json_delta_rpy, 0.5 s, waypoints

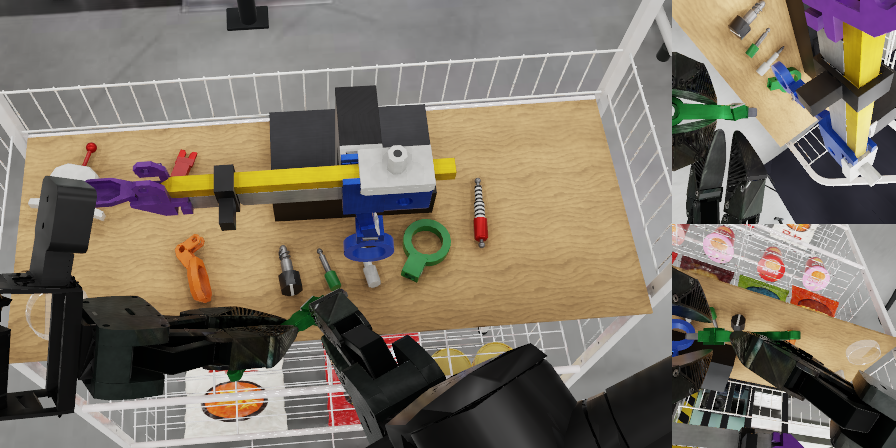R 444 30 136, 67 33 -66, 61 27 75, 26. L 449 71 123, 16 -85 -50, -60 -49 64, 14. Camera 239 38 774, 43 -3 -90, -8 -100 0

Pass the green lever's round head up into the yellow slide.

{"right": {"position": {"x": 17.9, "y": 5.9, "z": -16.7}, "rotation": {"roll": -0.3, "pitch": -0.1, "yaw": 0.2}, "grip": 0.28}, "left": {"position": {"x": 0.2, "y": 0.1, "z": 0.2}, "rotation": {"roll": 0.0, "pitch": -0.1, "yaw": 0.0}, "grip": 0.00}}
